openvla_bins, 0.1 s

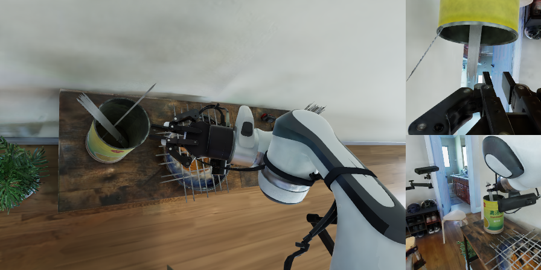R -102 -5 523, -98 -16 -6, -14 95 -28, 19. Camera 769, 49 -23 -84

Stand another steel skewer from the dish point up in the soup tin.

133 128 141 130 145 120 54
